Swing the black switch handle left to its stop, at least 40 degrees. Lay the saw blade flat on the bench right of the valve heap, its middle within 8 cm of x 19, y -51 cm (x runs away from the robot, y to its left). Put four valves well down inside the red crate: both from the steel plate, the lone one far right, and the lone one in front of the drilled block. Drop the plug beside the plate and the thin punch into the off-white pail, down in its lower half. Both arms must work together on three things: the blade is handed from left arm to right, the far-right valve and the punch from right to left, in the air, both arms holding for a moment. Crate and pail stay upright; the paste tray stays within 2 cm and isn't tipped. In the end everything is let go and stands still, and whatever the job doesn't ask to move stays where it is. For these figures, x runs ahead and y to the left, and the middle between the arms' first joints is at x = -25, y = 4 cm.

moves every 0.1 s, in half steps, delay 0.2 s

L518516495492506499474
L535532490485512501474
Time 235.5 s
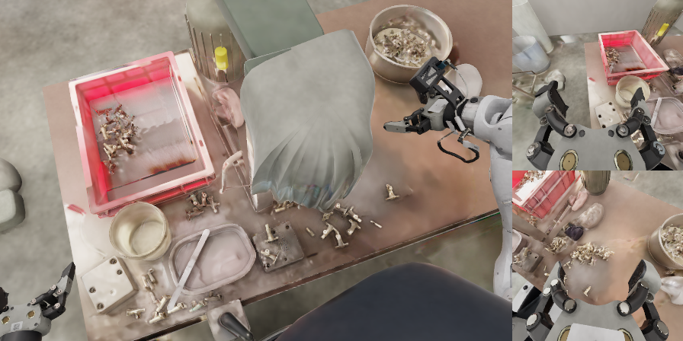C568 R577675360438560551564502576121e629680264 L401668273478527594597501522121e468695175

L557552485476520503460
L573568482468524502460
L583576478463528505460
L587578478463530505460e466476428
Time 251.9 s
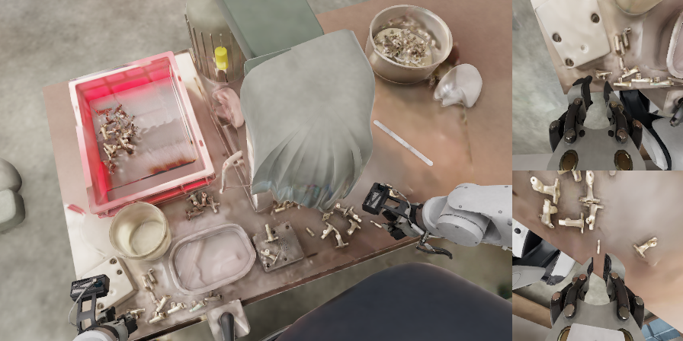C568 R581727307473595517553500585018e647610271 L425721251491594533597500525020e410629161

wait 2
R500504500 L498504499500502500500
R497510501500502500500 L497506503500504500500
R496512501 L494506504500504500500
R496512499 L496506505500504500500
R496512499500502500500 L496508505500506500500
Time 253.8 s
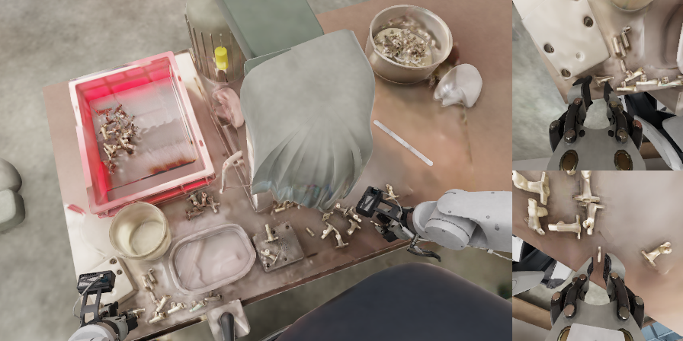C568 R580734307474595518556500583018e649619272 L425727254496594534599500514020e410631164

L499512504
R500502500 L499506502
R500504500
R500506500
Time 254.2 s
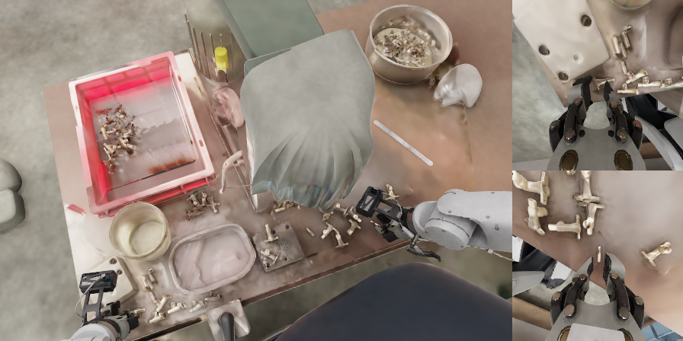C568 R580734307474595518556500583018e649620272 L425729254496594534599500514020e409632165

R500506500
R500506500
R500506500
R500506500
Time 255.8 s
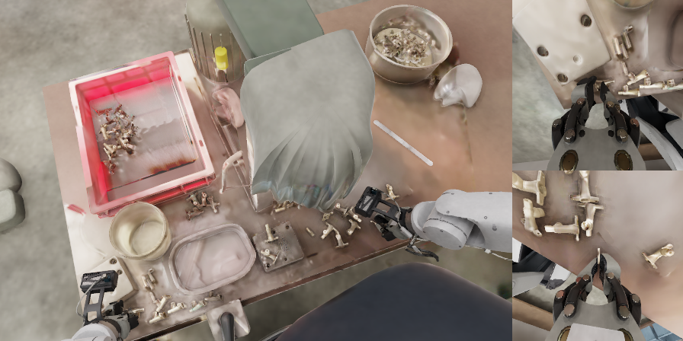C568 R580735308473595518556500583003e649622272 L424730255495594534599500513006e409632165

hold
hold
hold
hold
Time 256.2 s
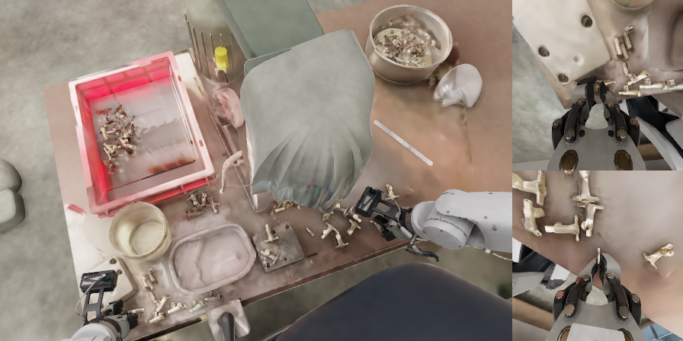C568 R580735308473595518556500583003e649622272 L424729255495594534599500513005e409632165

hold
hold
R501484498 L503478497
R499466496500498500498 L503452497
R489452494503494505498 L503428516
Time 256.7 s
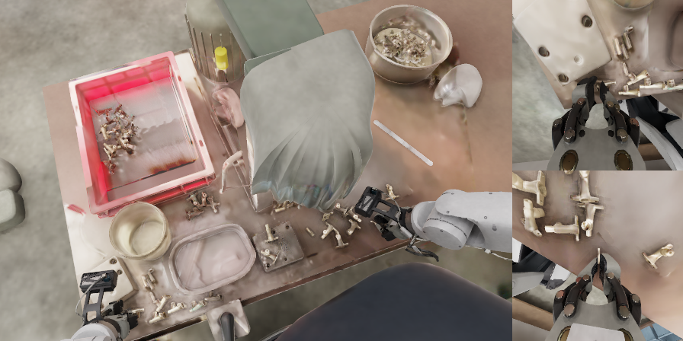C568 R580735307474595518556500583003e649619272 L425729254496594533599500513003e409632165

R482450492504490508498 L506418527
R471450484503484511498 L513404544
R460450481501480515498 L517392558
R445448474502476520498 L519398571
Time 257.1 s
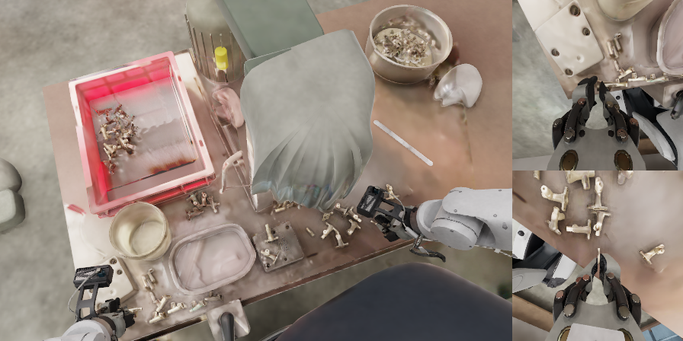C568 R575725304466593516550503587003e647611271 L426714257496595532599500514003e409629165

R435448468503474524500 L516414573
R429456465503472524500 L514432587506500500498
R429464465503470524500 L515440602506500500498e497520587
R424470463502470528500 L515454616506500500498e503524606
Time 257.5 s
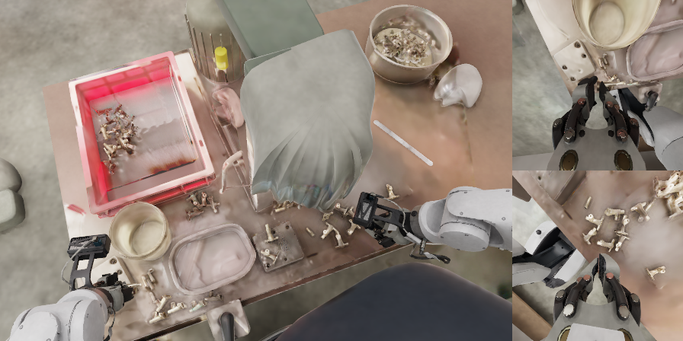C568 R563716298450586509532509594000e647608270 L430697271496594533599499513003e408630177

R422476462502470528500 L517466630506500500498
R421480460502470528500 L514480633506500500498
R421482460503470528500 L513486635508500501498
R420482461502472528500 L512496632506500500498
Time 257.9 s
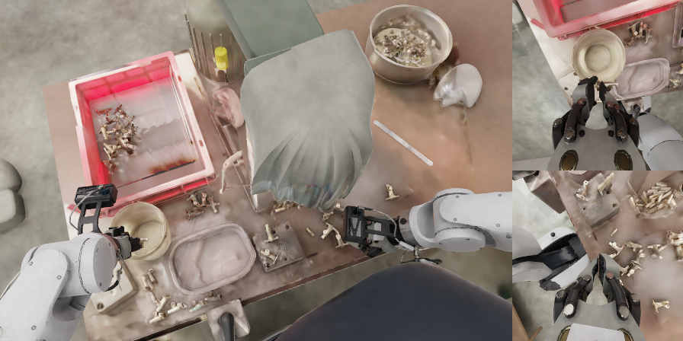C568 R548711290434575497507511599000e648616270 L433691296496593537599499513003e410633198

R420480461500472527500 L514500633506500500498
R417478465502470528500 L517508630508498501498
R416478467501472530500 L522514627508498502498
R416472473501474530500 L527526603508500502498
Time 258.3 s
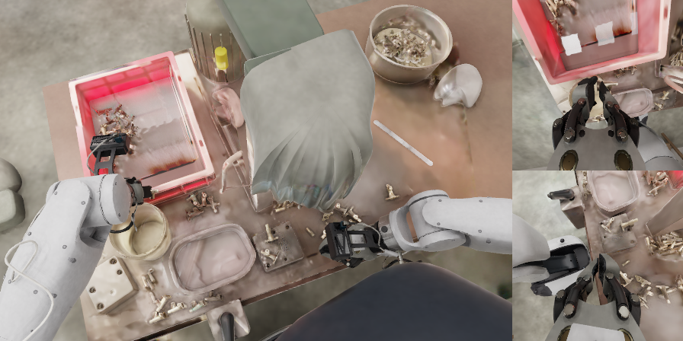C568 R533708281424562481483509598000e648636271 L436692323496591541599498513003e420635219

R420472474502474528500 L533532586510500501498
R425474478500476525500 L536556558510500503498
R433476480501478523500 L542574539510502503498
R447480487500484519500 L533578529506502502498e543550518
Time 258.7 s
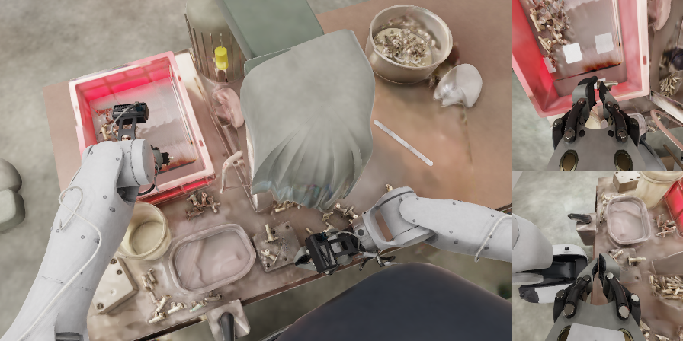C568 R518704275419548466463504593000e642658271 L443699342495588548599499512003e432639233

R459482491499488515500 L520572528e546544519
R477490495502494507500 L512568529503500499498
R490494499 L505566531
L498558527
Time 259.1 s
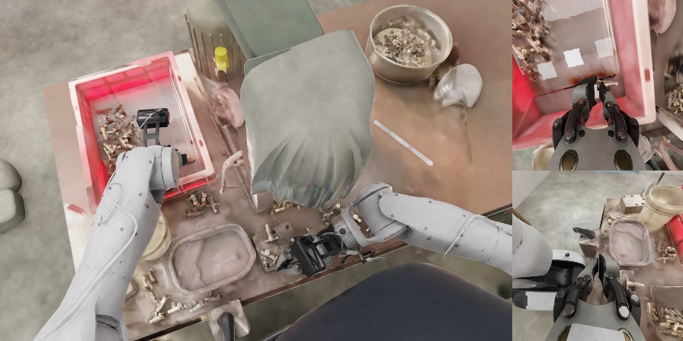C568 R510701273418540458455500589000e636668272 L448714348495586551599500510003e442646238

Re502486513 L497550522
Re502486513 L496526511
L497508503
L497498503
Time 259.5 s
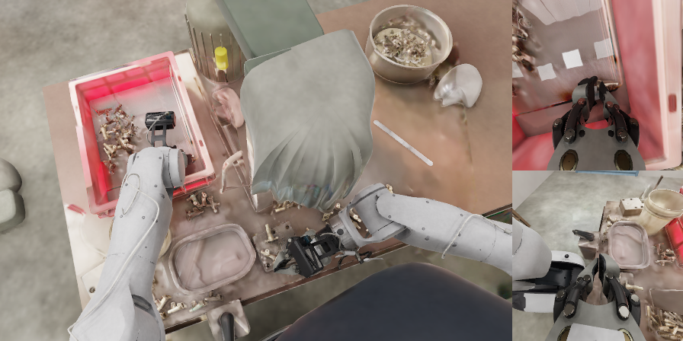C568 R509701273418540459454499589000e635668273 L448724352495586551599500511003e451649243

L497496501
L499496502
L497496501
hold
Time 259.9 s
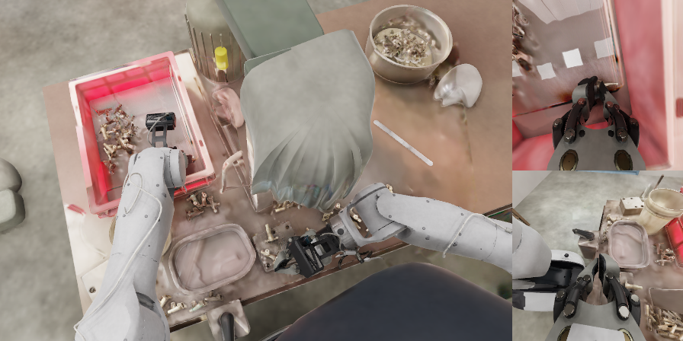C568 R509701273418540458454499589000e635667273 L448724352494586551599500511003e452649243

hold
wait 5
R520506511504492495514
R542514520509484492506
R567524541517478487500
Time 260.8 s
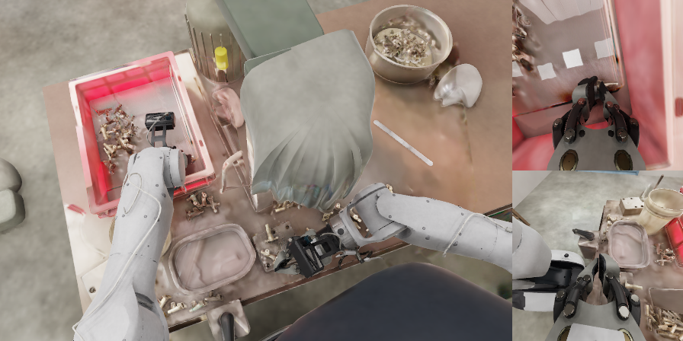C568 R511701273420541456452499588003e636665274 L447724352494586551599500511003e452649243

R585528549523472482500
R595530558525470481500e511364569
R607534564528470478505
R624538572531466474506e492344556
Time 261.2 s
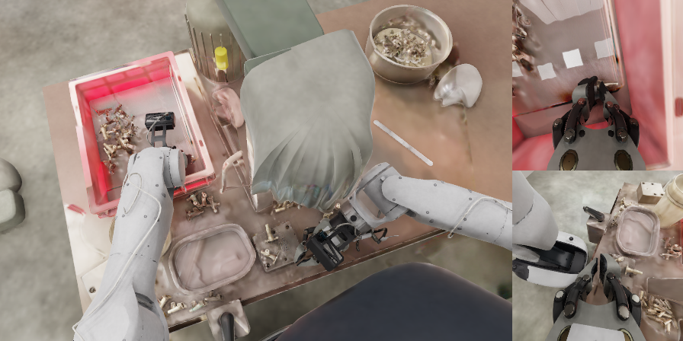C568 R523705278432552449437494578003e637657279 L447724352494586551599500511003e452649243

R645542585537462470506e486346544
R666546598542460467505e491362527
R682548607545460464500e499382510
R684552608548474463500e523418482
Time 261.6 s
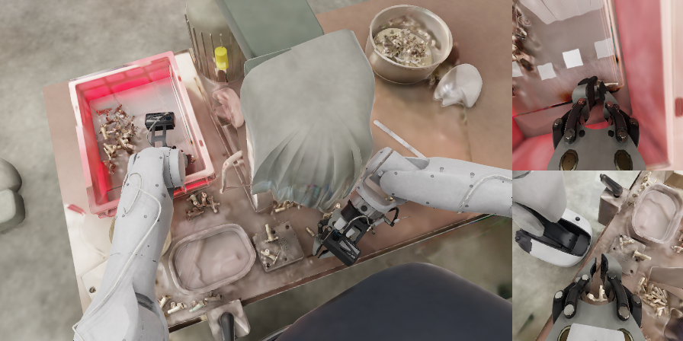C568 R539713285449567446422491562009e637637287 L447724352494586551599500511003e452649243

R665550600547490465500e540456460
R601536566536514480500
R562532541530524491500
R541524522521522494500
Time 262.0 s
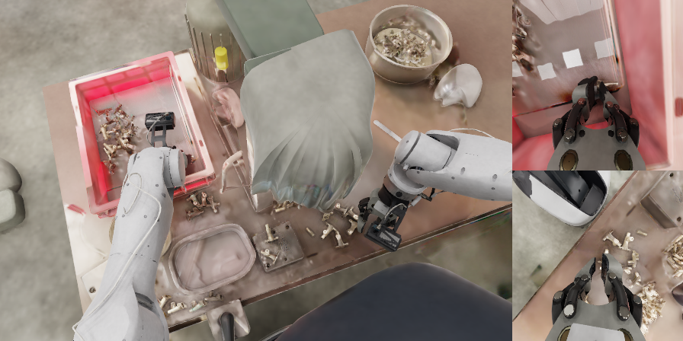C568 R569723304472590468415492552010e641627283 L447724352494586551599500511003e452649243

R526516511513516498500
R511506506506508500500
R504502501
hold
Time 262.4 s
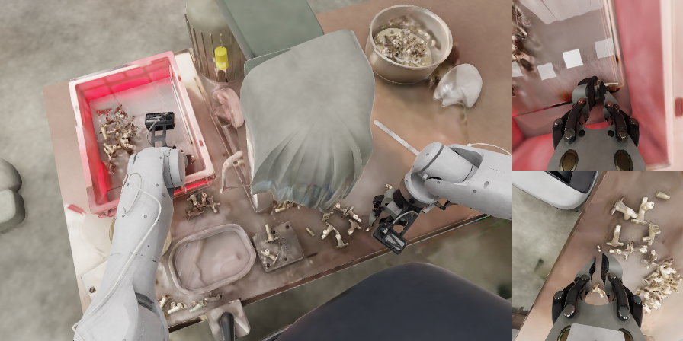C568 R575727307471594481422488561010e648631275 L447724352494586551599500511003e452649243

hold
hold
R499502497504502493500
R497504497506504487500
R493502496507502485500
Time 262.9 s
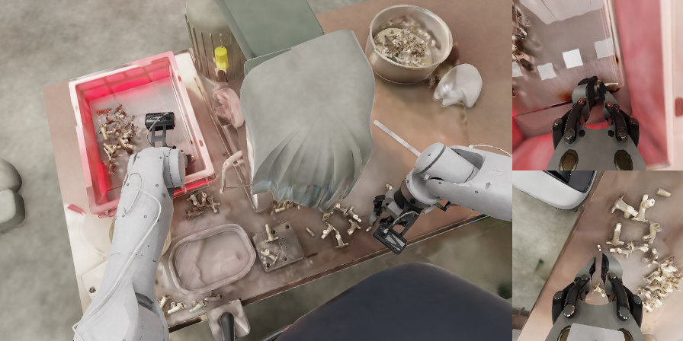C568 R576728307473595483422489562010e648631275 L447724352494586551599500511003e452649243

R492504498509502484500
R494506494507504483500
R494506494507504483500
R496506494507502483506
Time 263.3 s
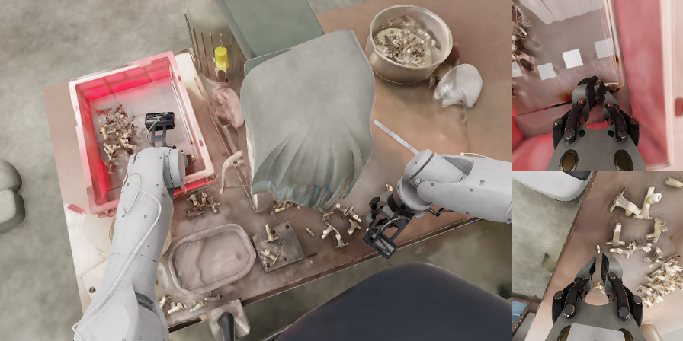C568 R574728306483598490424494565010e644627279 L447724352494586551599500511003e452649243

R494506492507502483506e459456541
R494506494507502483505e452452545
R499504497507502483500
R497508497506500489500
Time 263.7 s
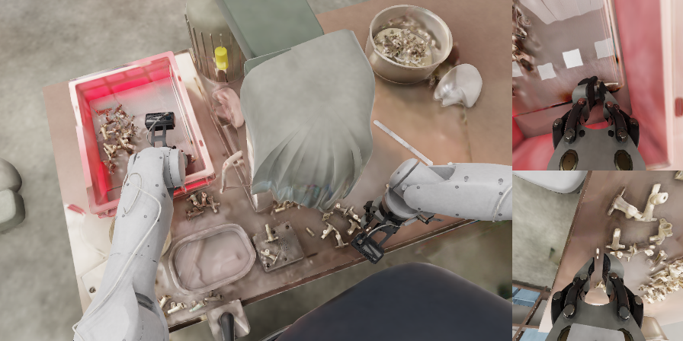C568 R573730305494600496426498567016e638622286 L447724352494586551599500511003e452649243

R495514490502498492500
R496510492501500496484e475486517
R499506496501500498484e486488510
R503502499500498500493
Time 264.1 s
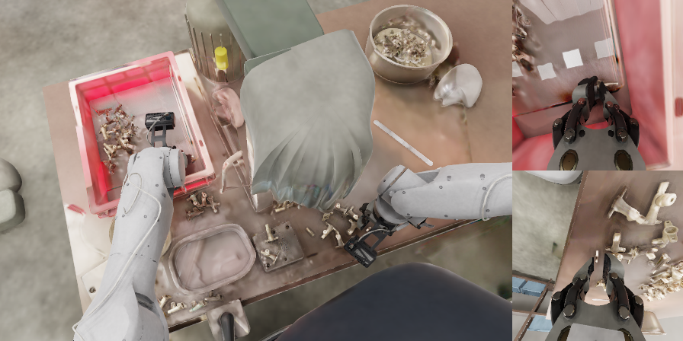C568 R572731305499600499427500568007e633618290 L447724352494586551599500511003e452649243

hold
hold
hold
hold
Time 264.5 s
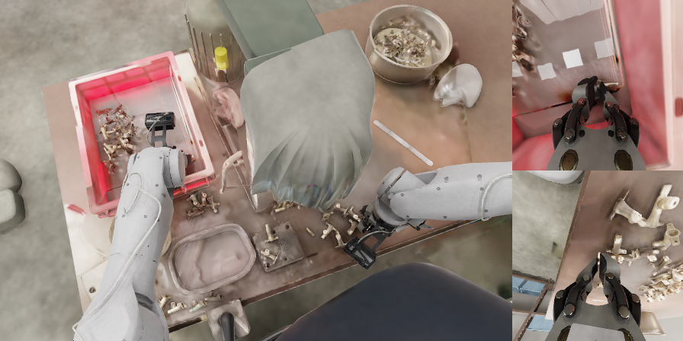C568 R572731305499600499426500568002e632617291 L447724352494586551599500511003e452649243

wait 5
R498482499 L500500500500500500515
R498466499 L500500500500500500515
R488458498498502506499 L500500500500500500511
R480456496495504509499
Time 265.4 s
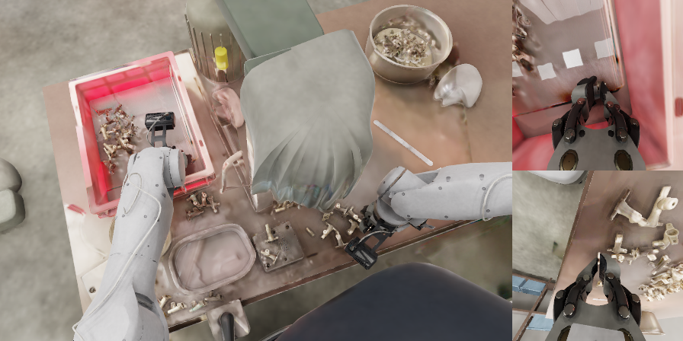C568 R572728304499600498426501567002e633616290 L447724352494586551599500511015e452649243

R470456490492506512499e506480487 L501478490
R460456487491506516499e502476492 L502454480
R449456481487506521499 L504438476
R439456474484508524499 L508434475503504499500
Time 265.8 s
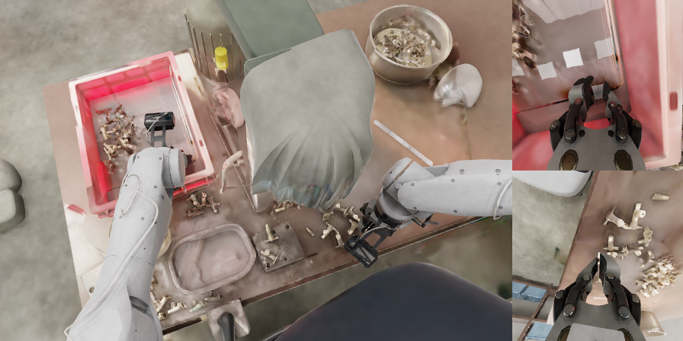C568 R566720301490599492429499570002e636615287 L447720350494586550599500512016e447648240

R431462472481510527499 L509426478506512496500
R430468471480510529499 L506422481507516492500
R432476470478510529499 L507432479508522490500
R431482467479510527499 L512444476510526489500
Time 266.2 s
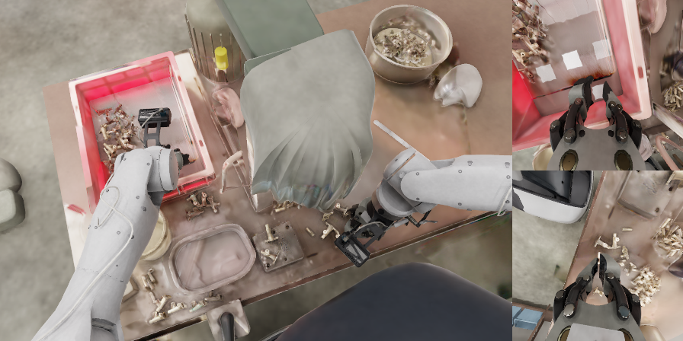C568 R553712295470593480434495575002e636614286 L449705345500585553600497505016e435646233

R433486468479510527499 L526462445514532488500e443522429
R433488466479510527499 L542472417521540486500e437536402
R435492466479510527499 L553488393521544486500
R436492465477508526499 L557492384521542486500
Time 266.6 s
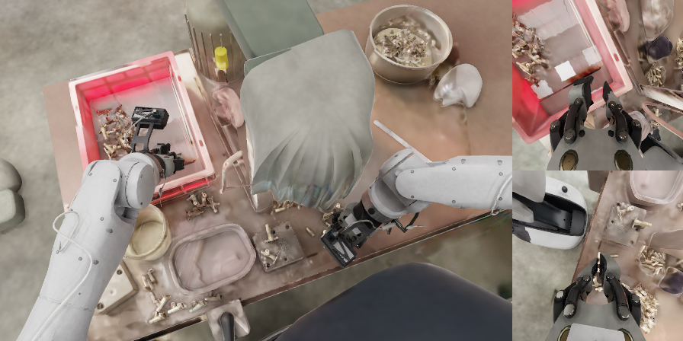C568 R538707288449581469441494580002e635617288 L455695335521577560597490479016e424646220

R436492465477508526499 L560498379523542487500
R436492465479508527499 L558502378521540488500
R440494466479508525499 L560506379520540490500e483516398
R443494467478508522499e476534522 L562504381520540490500e491516405
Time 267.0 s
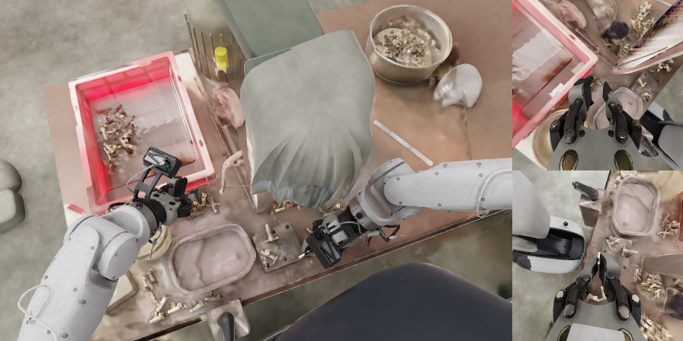C568 R523704282432562462448495585002e630620292 L468692312547563561584487448016e415650198

R451494469481506519499e479536519 L567510383519538487500
R456494473484506518499 L572512389521536488500
R465496478487504515499 L581518394518534489500
R472498483490504511499 L588522398516534490500
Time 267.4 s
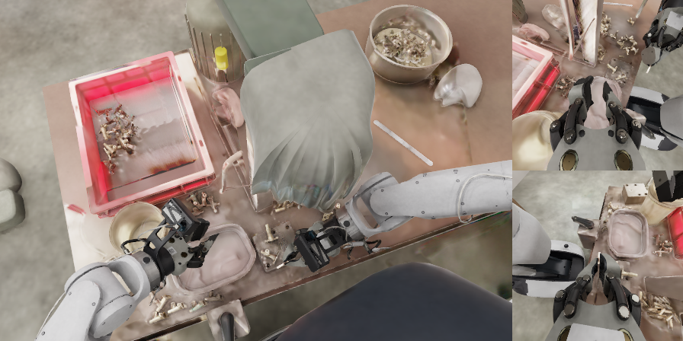C568 R513702276421545459453498588002e626625296 L482692289569548554565494424016e413652181

R484502491494502504499 L581524419513528492500
R496504494 L571522437511522493500e516532482
L560520469506514496500e519540500
L553518498502506494500
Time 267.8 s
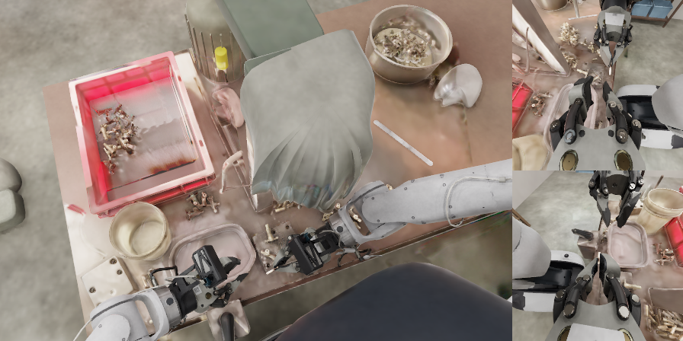C568 R509701274418539458454500589002e623627298 L498696272581539544547501412016e414654175

L529510507
L508506501
hold
hold
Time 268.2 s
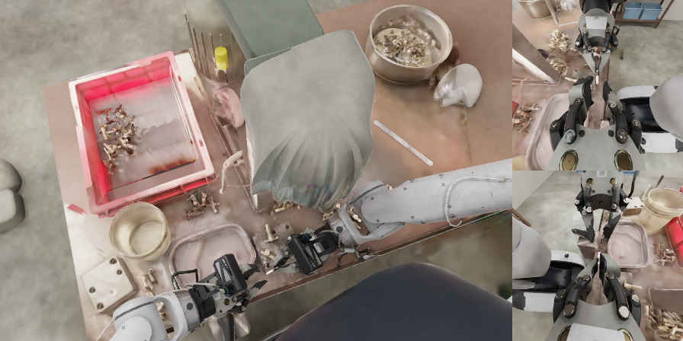C568 R509701274418539458454500589002e623627298 L504698272583537542545501410016e417660176

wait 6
L510512503497498501500
L519522506
L523520505
L518516508
L516510509
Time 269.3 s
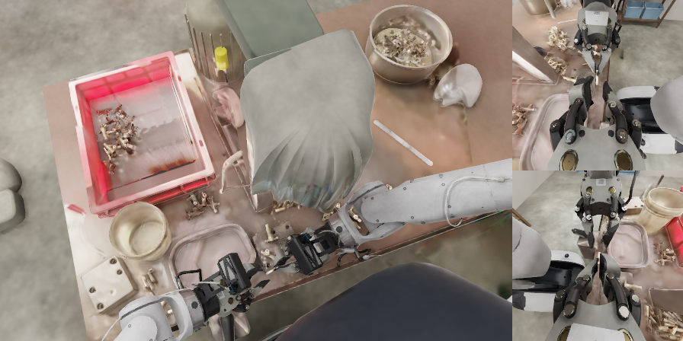C568 R509702274418540458454500589002e623627298 L507701273583538542545500411016e418662177

L517508507
L509506505500500500484
L503502503500500500484
L500502500499500502494
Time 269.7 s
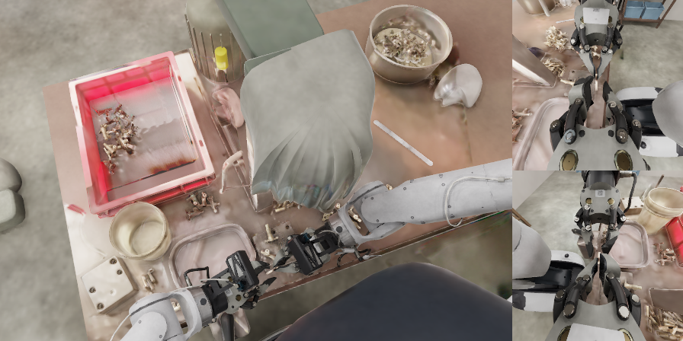C568 R509702274418539458454500589002e623627298 L510703275583537542546499411007e419664179

R499498504
R499498504
hold
hold
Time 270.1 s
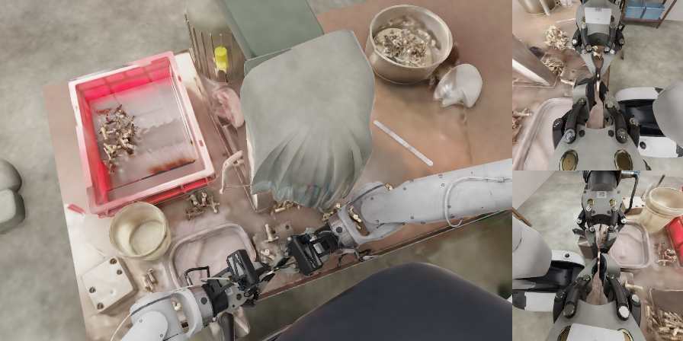C568 R509702274419540458454500589002e623627298 L510703275582538542546499411003e419664180

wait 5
R499500502500500500518
R499500502500500500518
R500500500499500502513
R502500494
R504504495
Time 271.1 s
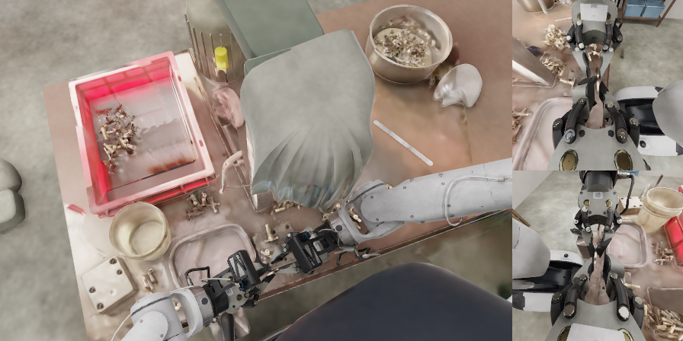C568 R509701275418539458455499589018e623627298 L510703274582539542545500411003e419664180

R502504494
R502502494
hold
hold
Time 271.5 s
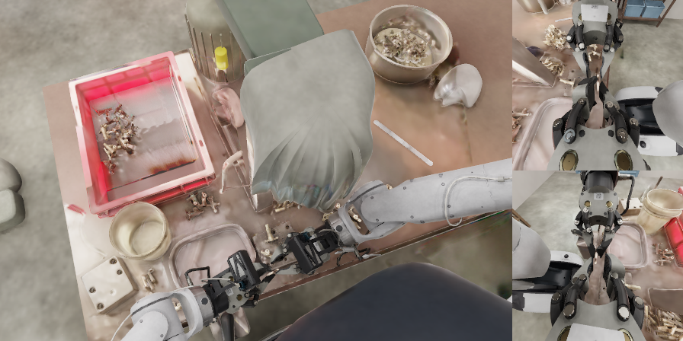C568 R509701274418539458454500589019e623628298 L510703274582538542545500411003e419664179

R522492511 L480490491
R541484522501500498500 L459482483
R555484537507494498500 L436480490494492506498
R564490542513488498500 L425482499488486511498
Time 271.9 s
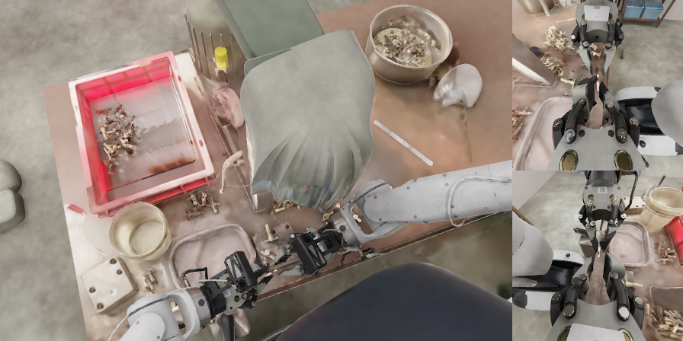C568 R513700275419540457453501588019e626627296 L506701273583538542545500411003e417661177

R580504559521480494505 L404480517484478518498
R595514569526470492505 L385482530476472524498
R598522580530466491505e518504485 L381480542472470527498
R597526582531464489500e506502496 L383478550474468529498
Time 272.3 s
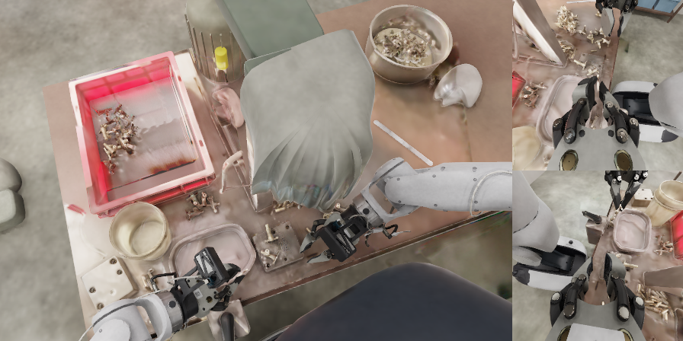C568 R531702284430549448437492577023e633626291 L487699275571553547559492420003e413652174

R592530580527464488500 L387480556474468529498e495494536
R586534578528462486500 L390482559472468527498e500506552
R579534580528460484500 L396488561473468525498
R577536580528458484500 L394494560472468527498
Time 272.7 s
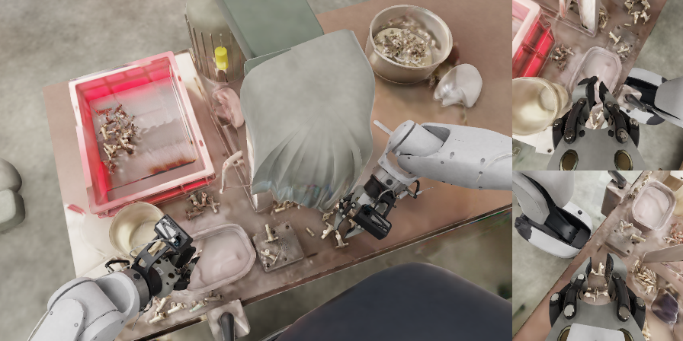C568 R552709299452566443417485553025e632624292 L463697284545577545578491438003e411648180

R577536580528458486500 L400512556473468525498
R578536578528458486500 L403528553473468525498
R580536578528458484500 L426546541477476520498
R580536578528458484500 L448552536485484514498
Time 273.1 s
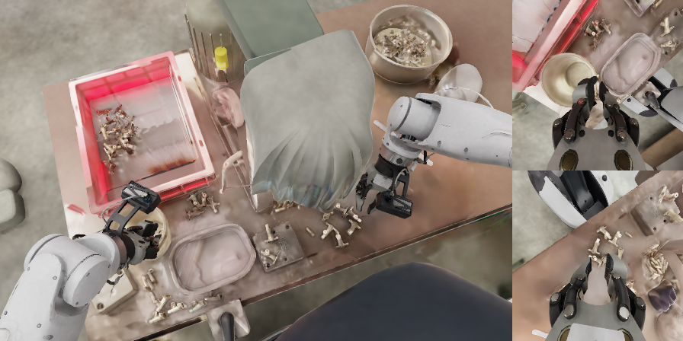C568 R569717315477582447403486521025e624621297 L441700295519592535592496460003e413649194

R575534573526460485500 L471560526489490509498
R571534565523464487500 L486562523494494504498
R553526551518472489500 L498556520e510502522
R539518536513480492500 L502552513e507502517
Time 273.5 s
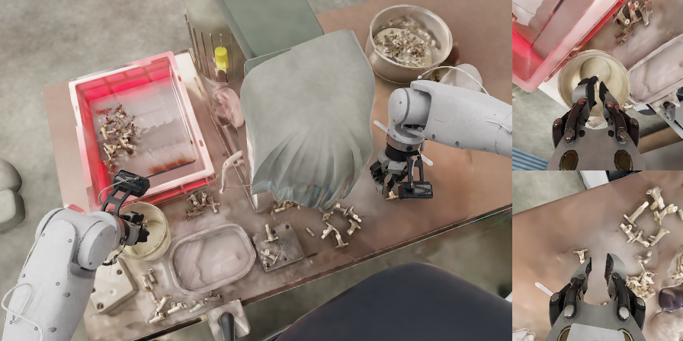C568 R585724330500592461401495490025e618619300 L434711301510595530595500468003e416651204

R517508518506490496500 L498526506
R505502504 L499508502
hold
hold
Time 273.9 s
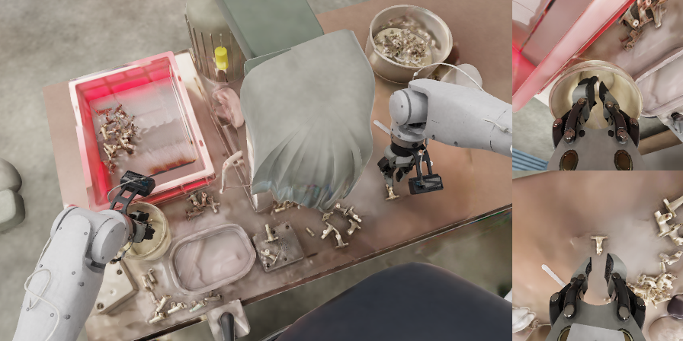C568 R590727335507594467402500481025e616619301 L435717303510595529595500468003e417651206

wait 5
R499512497
R499526496500498500500
R502532494
R502530494
R499526496
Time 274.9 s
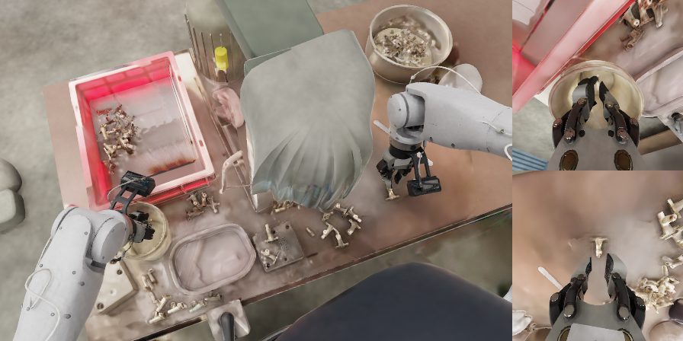C568 R590731334507594466402500480025e615621302 L434718303509595529595500468003e417651206

R499524497500498500500
R500514500502498501475
R500506500502500501475
R500500500500500500487
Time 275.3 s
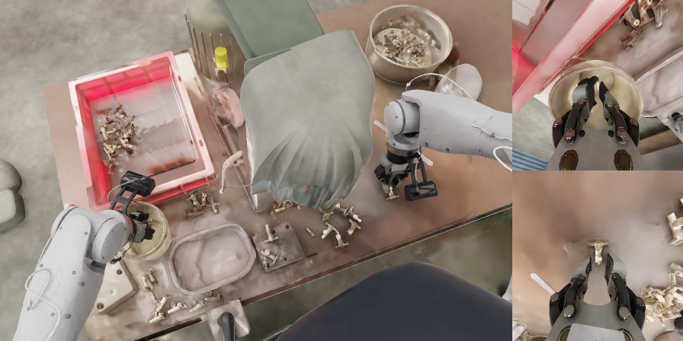C568 R590735333507594467402500479013e614623302 L434718303509595529595500468003e417651206

R501498503500500500490
R501500503500500500490
R499500502500500500490
hold
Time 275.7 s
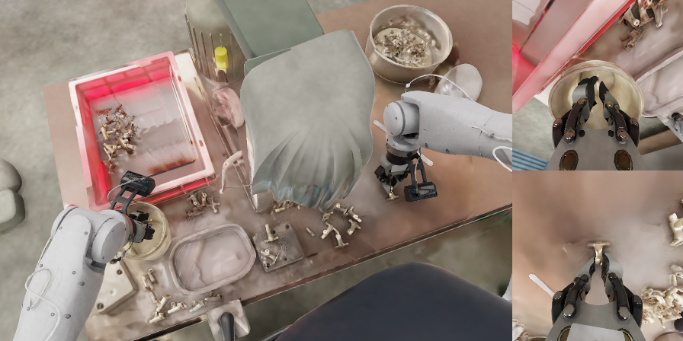C568 R590735333507594467402500479011e614623302 L434718303509595529595500468003e417651206

hold
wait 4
R498480499 L500500500500500500516
R496460501499502502490 L500500500500500500516
R485448495497508503490 L500500500500500500512
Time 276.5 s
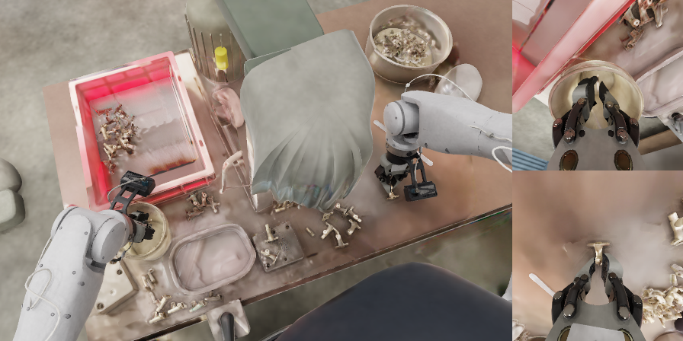C568 R590734333507594466402500479011e614622302 L434718303509595529595500468006e417651206

R475448486494512504490
R457446471489518507490 L498478493
R445446461487524508490 L496456486
R431448453484528512490 L499438485503502499500e479464481
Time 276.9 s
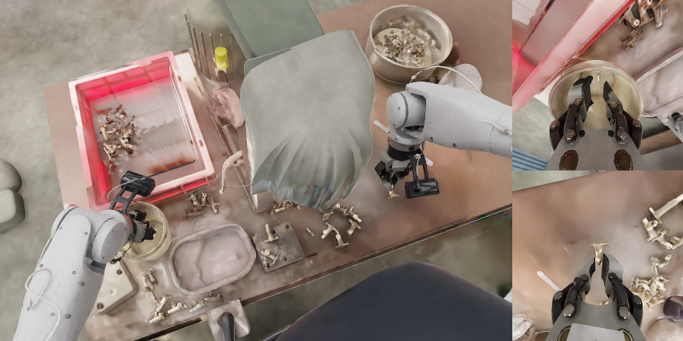C568 R585724329502592460401497488011e617619300 L435717302510595528595500468018e417650205

R426450444481532513490 L504434482506504496500e478462476
R423456439479534512490 L522428478511512491517
R422462437479534514490 L542426476516518484517
R422470435479534514490 L564438470523524480521
